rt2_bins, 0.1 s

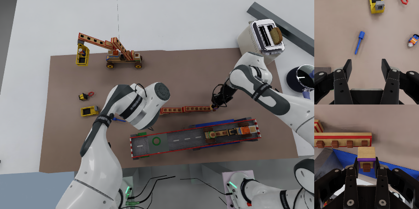R 497 -233 73, -51 28 -81, 3 -94 -34, 31. L 481 280 160, -1 50 -87, 100 2 0, 57. Camera 324 140 934, 23 -2 -97, -5 -100 1

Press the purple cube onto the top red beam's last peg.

0 128 128 128 128 128 128 255 128 128 128 128 128 128 88
